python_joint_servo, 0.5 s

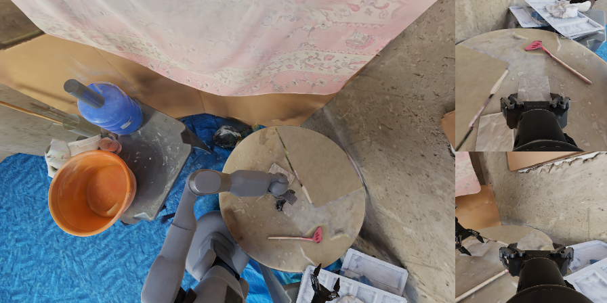R joints -118 68 57 128 33 -10 -9, 378 -371 216, 96 4 -27, 3 -100 -5, 102. L joints -15 -65 82 -73 -54 19 41, 510 -67 97, -4 -55 -83, -100 7 0, 93. Camera 385 260 1198, 13 11 -98, 63 -77 -1
right.servo_j([-2.056, 1.184, 0.994, 2.238, 0.582, -0.183, -0.165])
right.gripper.move(0.102)
left.servo_j([-0.262, -1.131, 1.423, -1.271, -0.938, 0.340, 0.709])
left.gripper.move(0.093)

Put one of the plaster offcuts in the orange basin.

left.servo_j([-0.298, -0.784, 1.302, -1.699, -1.159, 0.640, 0.357])
left.gripper.move(0.052)
